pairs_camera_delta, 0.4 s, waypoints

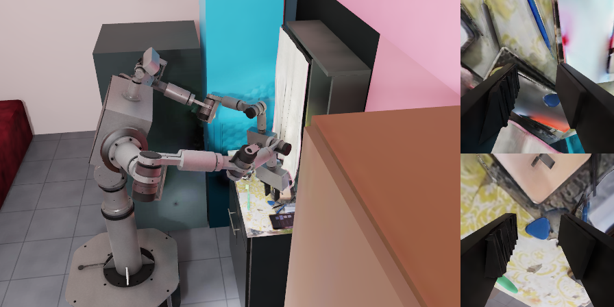R 187 183 1898, 8 77 64, 73 39 -56, 42. L 160 31 2105, 7 83 56, -83 -27 50, 38. Camera 1265, 0 -83 -56

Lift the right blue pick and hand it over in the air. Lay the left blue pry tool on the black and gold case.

R: position x=-1 y=-2 z=+3 rotation rx=-0.1 ry=-0.2 rz=-0.1 grip=-1 | L: position x=-28 y=+40 z=-56 rotation rx=-5.7 ry=-26.0 rz=-6.6 grip=-1
